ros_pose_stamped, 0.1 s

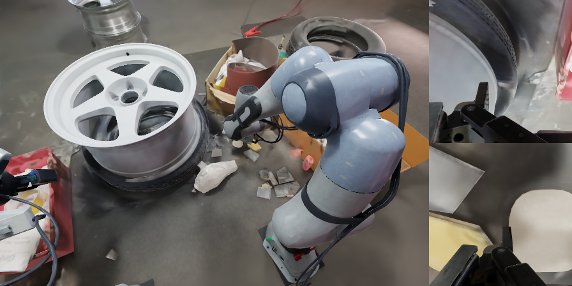R 470 -332 15, 0 0 -100, 73 69 0, 54. L 347 353 377, 44 0 -90, -1 100 0, 88. Camera 2 -2 869, 50 -20 -84, -38 -93 0
right_pose: {position: {x: 0.4704, y: -0.3318, z: 0.0155}, orientation: {x: 0.396, y: 0.918, z: 0.000, w: 0.003}}
right_gripper: {position: 0.0537}
left_pose: {position: {x: 0.3466, y: 0.3531, z: 0.3771}, orientation: {x: -0.006, y: 0.974, z: 0.001, w: 0.226}}
left_gripper: {position: 0.0880}

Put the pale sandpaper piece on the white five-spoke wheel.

right_pose: {position: {x: 0.4657, y: -0.3318, z: 0.0179}, orientation: {x: 0.396, y: 0.918, z: -0.001, w: -0.001}}
right_gripper: {position: 0.0139}
